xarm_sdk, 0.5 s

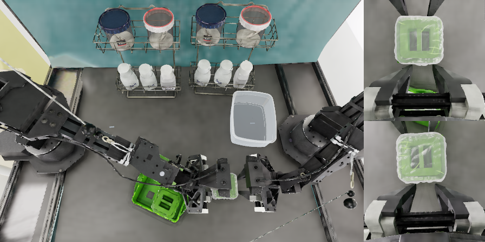R -160 -174 64, 4 57 -82, 100 -4 2, 30. L -165 -80 72, -1 -55 -84, -100 4 -1, 33. Camera -258 -1 701, 45 0 -89, -2 -100 -1
right.set_servo_cartesian([-160.1, -174.1, 64.4, 178.8, -34.9, 88.5])
right.set_gripper_position(400)
left.set_servo_cartesian([-164.6, -79.5, 71.6, -179.0, -33.1, -92.9])
left.set_gripper_position(446)

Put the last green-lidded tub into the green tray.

right.set_servo_cartesian([-158.6, -162.6, 72.4, 180.0, -36.2, 86.8])
right.set_gripper_position(392)
left.set_servo_cartesian([-159.2, -88.4, 75.0, -179.8, -34.0, -92.0])
left.set_gripper_position(433)
